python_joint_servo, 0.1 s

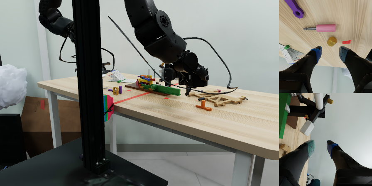R joints 10 22 0 37 -65 -41 62, 335 -175 120, 76 65 -3, 0 5 100, 24. L joints -24 -50 80 101 0 -34 71, 191 225 48, 26 36 -89, -93 34 -14, 37. Camera -400 -547 230, 75 61 -25, 63 -77 0
right.servo_j([0.176, 0.384, 0.001, 0.648, -1.129, -0.712, 1.086])
right.gripper.move(0.024)
left.servo_j([-0.412, -0.869, 1.396, 1.770, -0.008, -0.589, 1.245])
left.gripper.move(0.037)

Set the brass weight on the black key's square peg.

right.servo_j([0.176, 0.382, 0.002, 0.647, -1.130, -0.712, 1.087])
right.gripper.move(0.023)
left.servo_j([-0.335, -0.867, 1.372, 1.761, 0.139, -0.655, 1.221])
